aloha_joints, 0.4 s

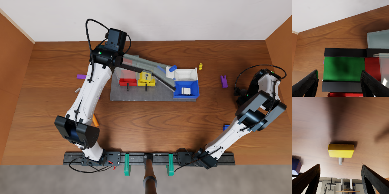R joints -39 137 109 -81 23 -49, 257 -544 46, -48 -13 -87, 24 -97 1, 58. L joints -17 108 110 -59 -32 3, 468 195 285, 61 37 -70, -1 -88 -48, 59. Camera 49 9 891, 32 1 -95, 0 -100 -1
[-0.304, 1.880, 1.922, -1.025, -0.564, 0.049, 0.62, -0.680, 2.398, 1.911, -1.409, 0.406, -0.859, 0.61]

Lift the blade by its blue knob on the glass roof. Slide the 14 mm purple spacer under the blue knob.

[-0.325, 1.889, 2.020, -1.103, -0.481, 0.096, 0.61, -0.687, 2.343, 1.855, -1.329, 0.326, -0.873, 0.62]
